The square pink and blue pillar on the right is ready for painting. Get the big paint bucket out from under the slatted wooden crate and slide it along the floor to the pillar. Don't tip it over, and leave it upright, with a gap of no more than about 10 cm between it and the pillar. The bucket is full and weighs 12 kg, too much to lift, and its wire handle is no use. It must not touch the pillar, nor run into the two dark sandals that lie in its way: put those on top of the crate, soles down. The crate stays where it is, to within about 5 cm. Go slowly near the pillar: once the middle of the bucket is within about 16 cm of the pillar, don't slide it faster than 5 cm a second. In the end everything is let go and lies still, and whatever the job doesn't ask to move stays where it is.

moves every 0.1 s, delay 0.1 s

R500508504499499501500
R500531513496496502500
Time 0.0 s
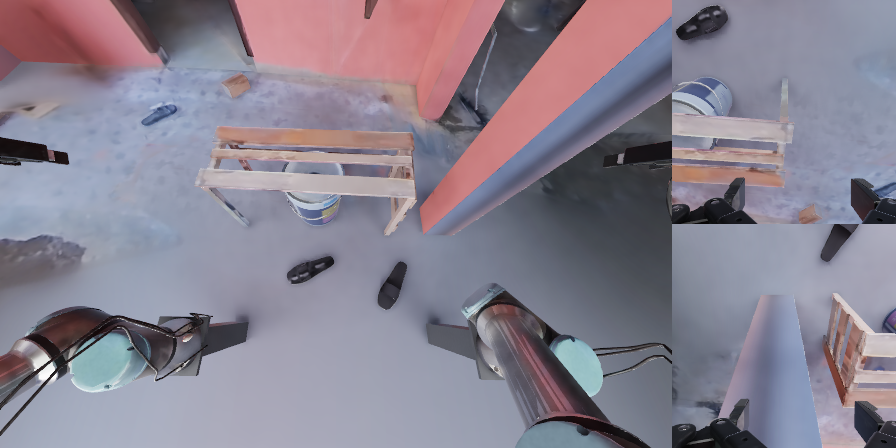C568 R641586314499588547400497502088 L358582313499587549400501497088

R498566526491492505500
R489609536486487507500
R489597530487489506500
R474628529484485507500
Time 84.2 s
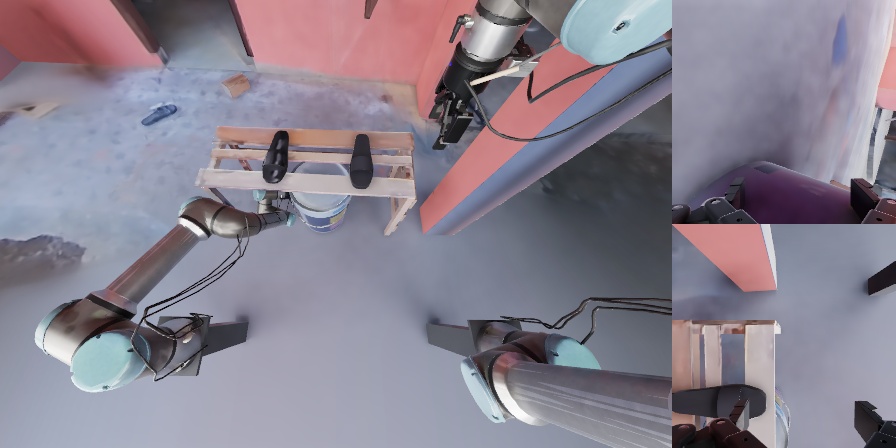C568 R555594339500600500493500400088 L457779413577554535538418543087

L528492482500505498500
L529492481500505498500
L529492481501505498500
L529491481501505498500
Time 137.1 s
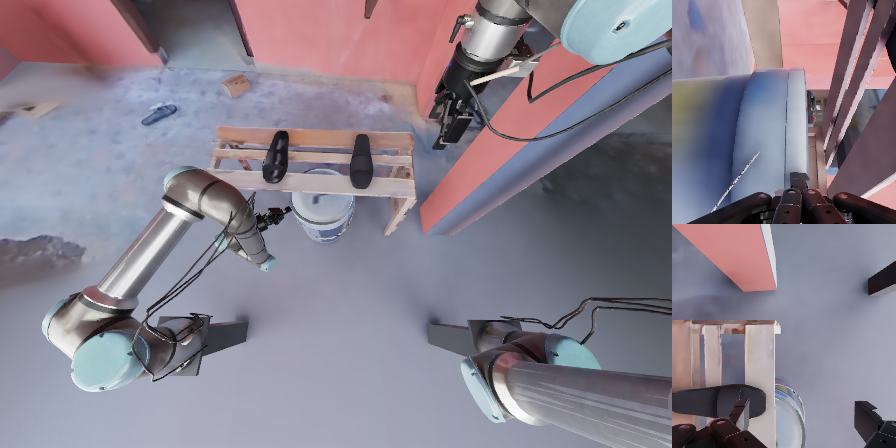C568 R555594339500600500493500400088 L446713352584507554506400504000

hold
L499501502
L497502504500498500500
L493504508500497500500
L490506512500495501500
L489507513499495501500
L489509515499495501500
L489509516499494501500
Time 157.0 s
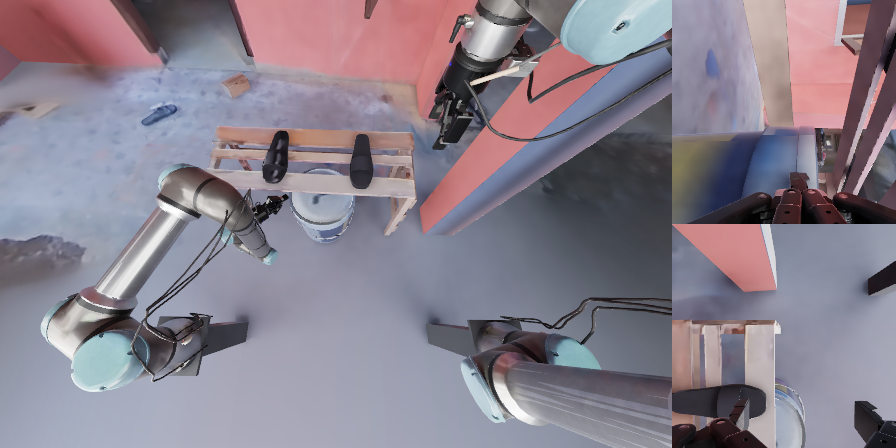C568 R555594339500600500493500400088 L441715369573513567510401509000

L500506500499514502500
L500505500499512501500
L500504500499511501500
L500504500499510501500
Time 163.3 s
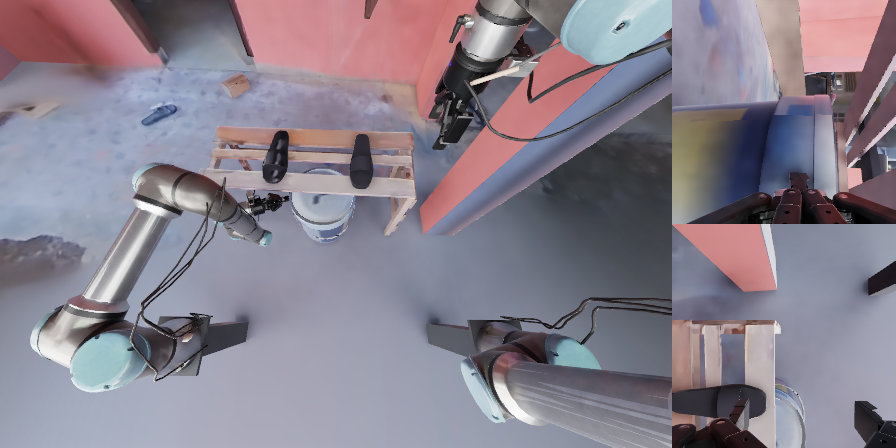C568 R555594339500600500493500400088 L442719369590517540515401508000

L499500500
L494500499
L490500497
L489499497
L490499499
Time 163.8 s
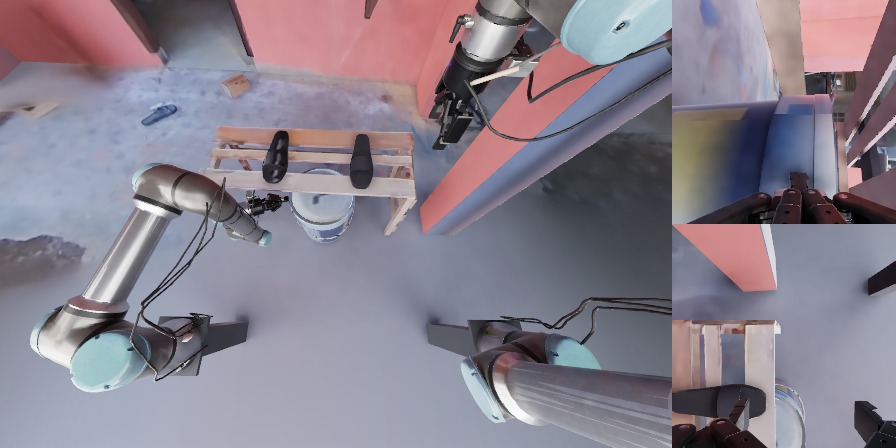C568 R555594339500600500493500400088 L442719368590517540516402508000

L494498499
L497498500
L498499500
hold
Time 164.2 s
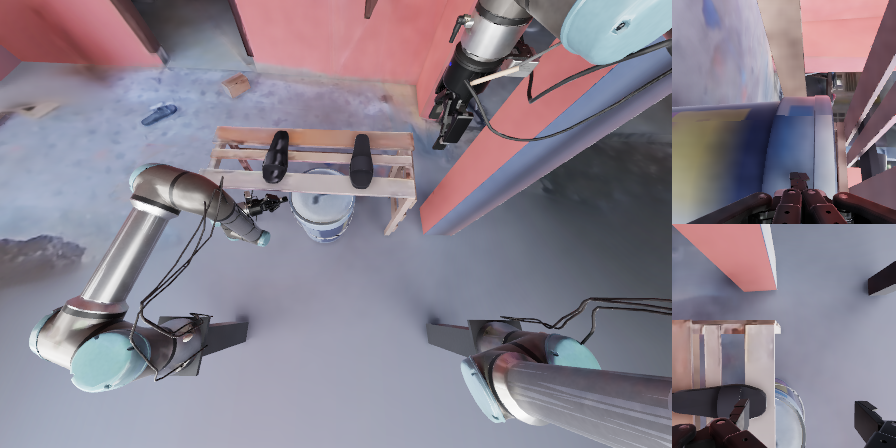C568 R555594339500600500493500400088 L440719368590517540516402508000

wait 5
L501500501
L502500501
L503500502501500499500
L503500503
L503500502
L503502502
L503502501501500499500
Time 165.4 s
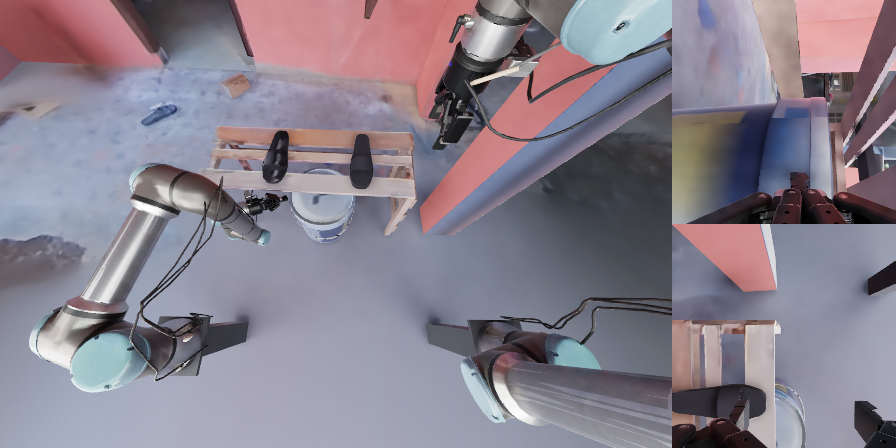C568 R555594339500600500493500400088 L440718369590516540515401507000

L503503501
L502502500
L501503500
L501502500
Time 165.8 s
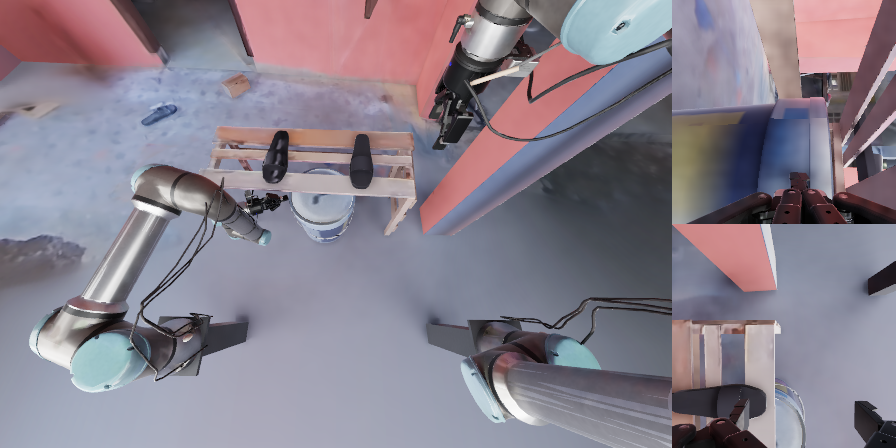C568 R555594339500600500493500400088 L441718369590515540514401506000

L500502499
L500502499
hold
hold
L501501500
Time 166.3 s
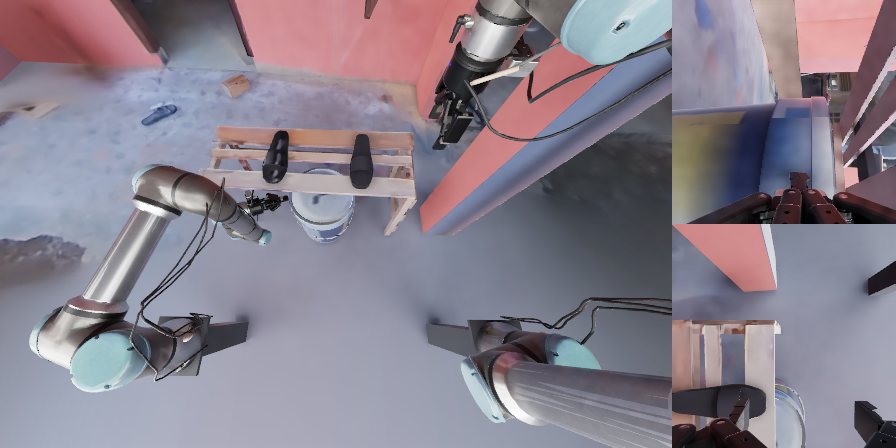C568 R555594339500600500493500400088 L441719369590515540514401506000

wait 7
L505500503
L505500503
L506500503
L505499502
L504499501
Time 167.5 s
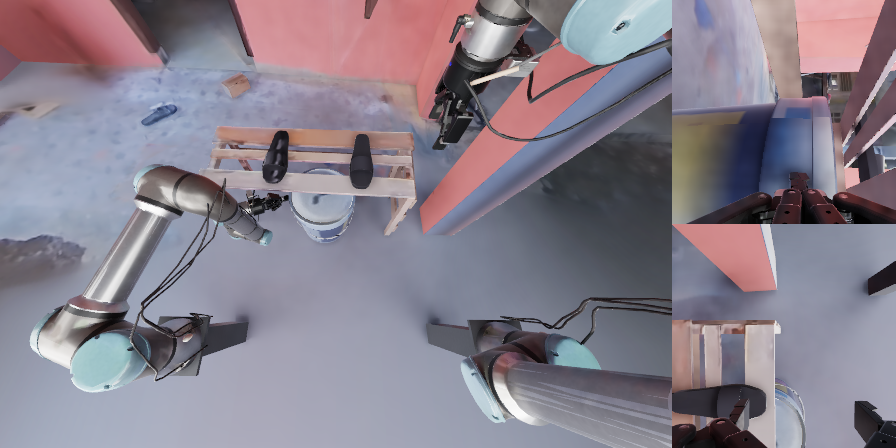C568 R555594339500600500493500400088 L442719370590515540514401506000

L503499501
L504498501
L504498501
L504497501
L503497501
L503496500
L502496499
L502496498
L502496497
L503496495500500501500
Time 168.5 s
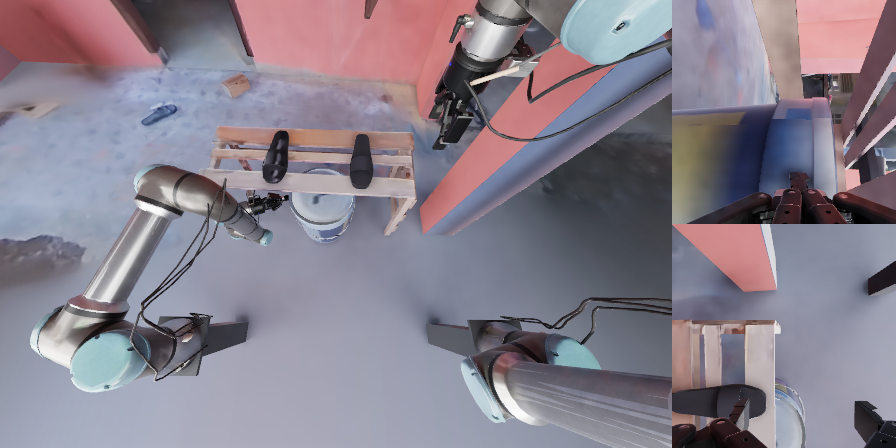C568 R555594339500600500493500400088 L442719370590516541514401507000

L503496493
L504496490
L505497488500500501500
L505497485500499501500
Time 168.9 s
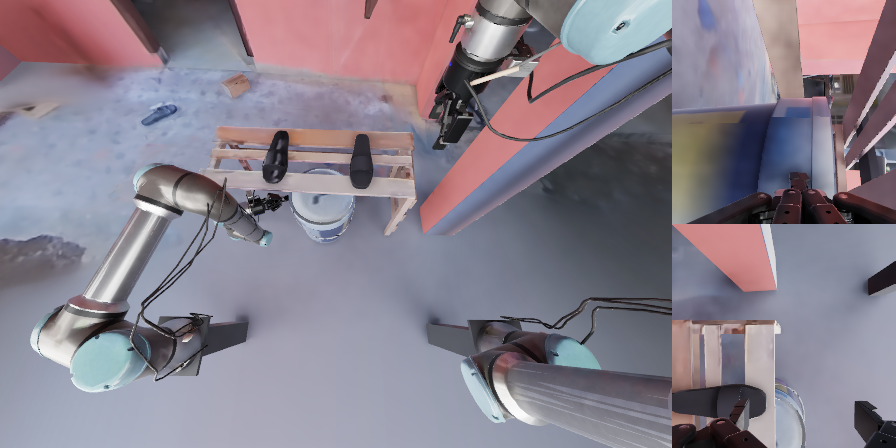C568 R555594339500600500493500400088 L442719369589517542515401507000

L506498483499499502500
L507498481
L508498476499498503500
L509498472499497503500
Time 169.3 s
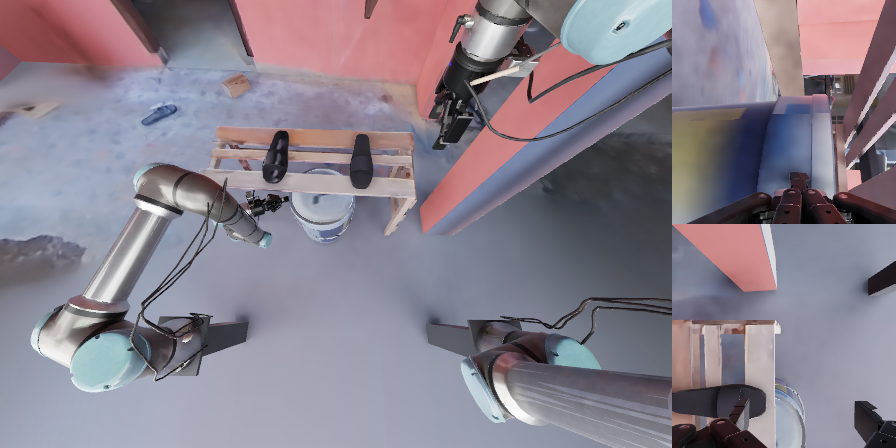C568 R555594339500600500493500400088 L442719367589517542516402508000

L510497472499498503500
L511497476
L512497473499498503500
L512497475499498503500
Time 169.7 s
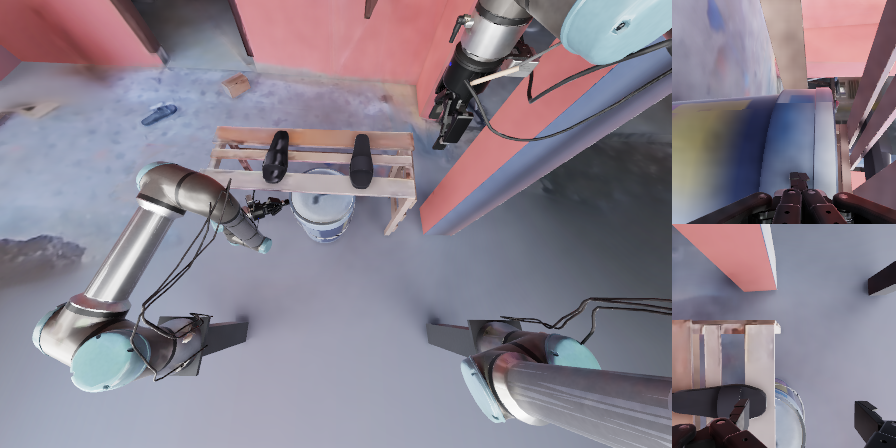C568 R555594339500600500493500400088 L443719364588520544517402509000

L512496475499498503500
L512496476
L513496475499499503500
L512496477
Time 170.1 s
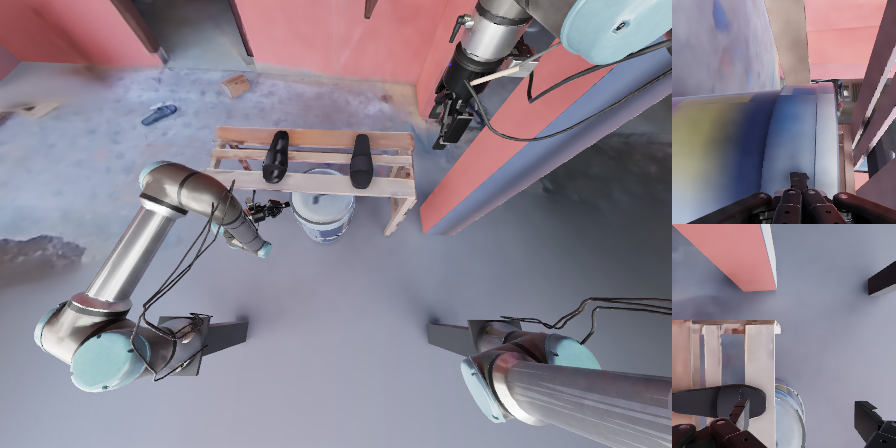C568 R555594339500600500493500400088 L443719361587521545519402510000

L513496477
L513496479500500502500
L512496481
L512496481
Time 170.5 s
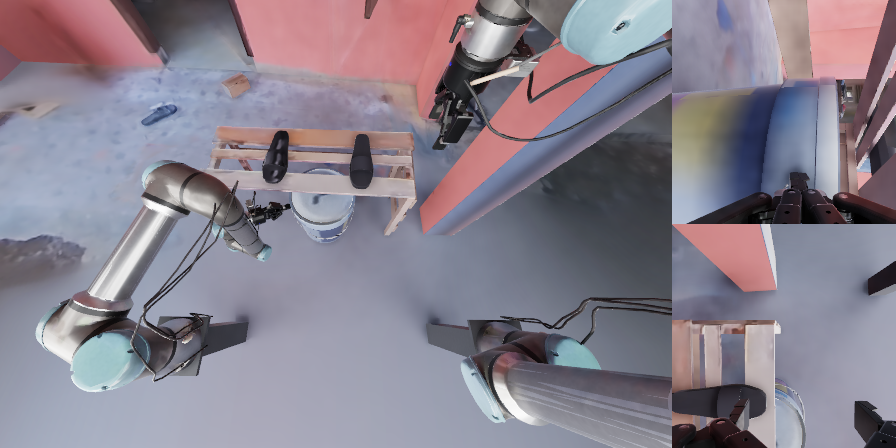C568 R555594339500600500493500400088 L444719358586523546520403511000

L511496484500500501500
L511496485
L510496487
L511496487
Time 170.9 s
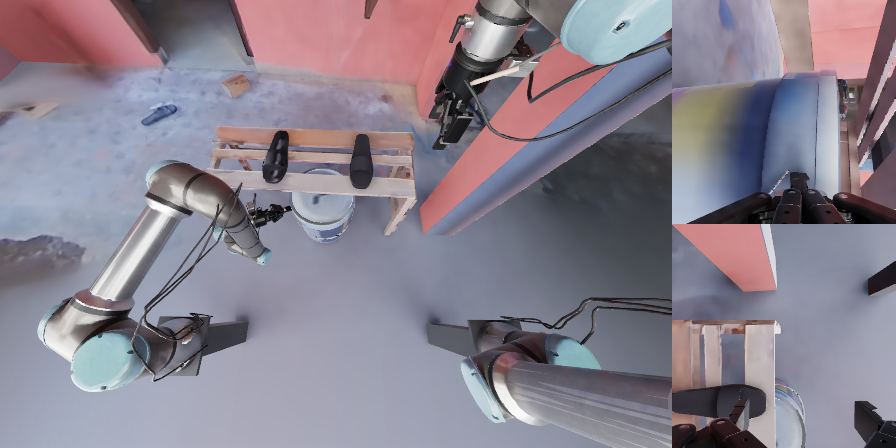C568 R555594339500600500493500400088 L445719356585524547521403512000

L511496487
L511496489500500501500
L511496491
L511496491
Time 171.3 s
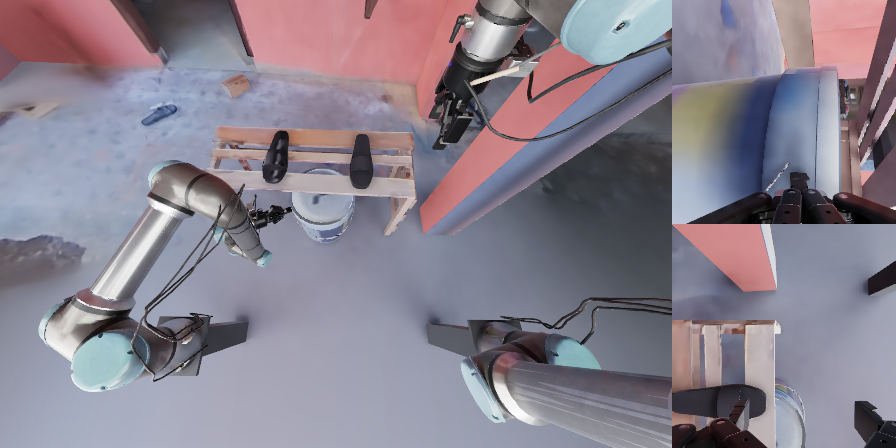C568 R555594339500600500493500400088 L446720354585525547522403512000

L511496491
L512496491
L512496492500500500500
L511496492
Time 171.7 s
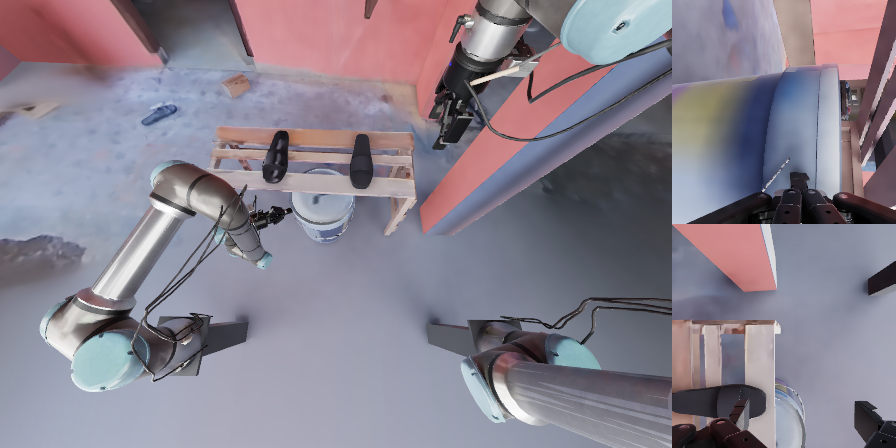C568 R555594339500600500493500400088 L446720353584525548522403512000

L512496491
L512496491
L511497492
L511496492
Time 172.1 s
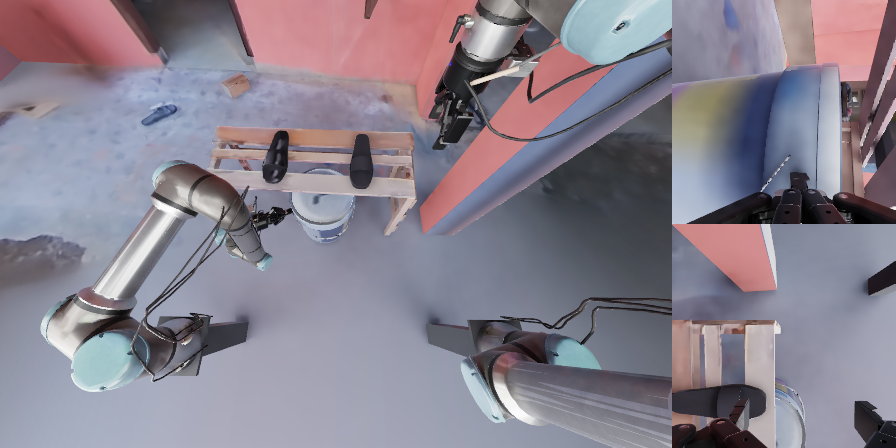C568 R555594339500600500493500400088 L447720353584526548522403513000

L512496492
L512496493
L510497494
L511497495
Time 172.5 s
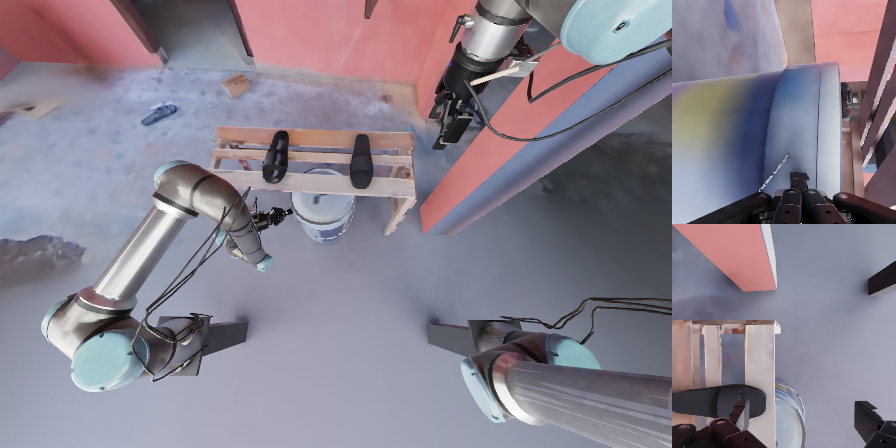C568 R555594339500600500493500400088 L447720352583526549522403513000

L512496495
L511496495
L508498496
L506498499
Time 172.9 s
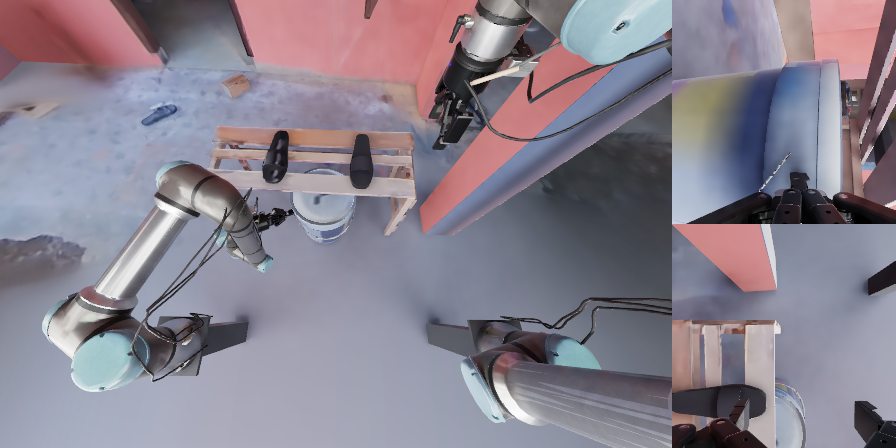C568 R555594339500600500493500400088 L448719351584526548522403513000

L506497499
L506497499
L500500500500500500500
L500500500
